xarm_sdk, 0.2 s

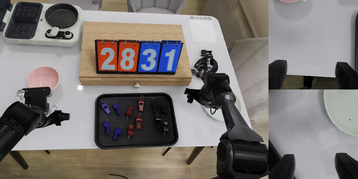R 328 -368 113, 13 -15 -98, -44 -89 8, 51. L 253 195 197, 39 0 -92, -2 -100 -1, 59. Camera -9 -8 869, 47 -11 -88, -6 -99 10
right.set_servo_cartesian([328.5, -368.1, 112.8, 175.1, -10.4, -25.2])
right.set_gripper_position(519)
left.set_servo_cartesian([252.5, 194.5, 197.4, -179.5, -23.0, -1.2])
left.set_gripper_position(602)

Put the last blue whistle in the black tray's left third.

right.set_servo_cartesian([330.5, -453.5, 137.0, 177.4, -15.0, -28.4])
right.set_gripper_position(626)
left.set_servo_cartesian([252.4, 194.5, 197.6, -179.4, -23.0, -1.2])
left.set_gripper_position(607)
